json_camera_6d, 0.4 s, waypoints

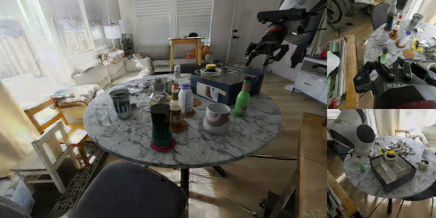R 373 -176 585, -54 84 2, -57 -38 73, 65. Camera 352, -5 -88 -47
{"arm": {"position": [0.373, -0.176, 0.585], "rotation": [-0.620, -0.386, -0.683, -0.566, -0.383, 0.730], "gripper": 0.065}}

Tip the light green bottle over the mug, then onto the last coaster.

{"arm": {"position": [0.379, -0.159, 0.591], "rotation": [-0.617, -0.402, -0.677, -0.572, -0.362, 0.736], "gripper": 0.064}}
